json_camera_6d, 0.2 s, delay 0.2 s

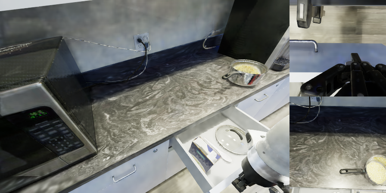R 328 300 403, 9 76 65, -90 34 -27, 0. Camera 464, -9 -74 -66
{"arm": {"position": [0.328, 0.300, 0.403], "rotation": [0.429, 0.555, -0.713, -0.899, 0.344, -0.273], "gripper": 0.000}}

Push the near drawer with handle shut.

{"arm": {"position": [0.297, 0.267, 0.457], "rotation": [0.434, 0.639, -0.635, -0.900, 0.346, -0.266], "gripper": 0.000}}
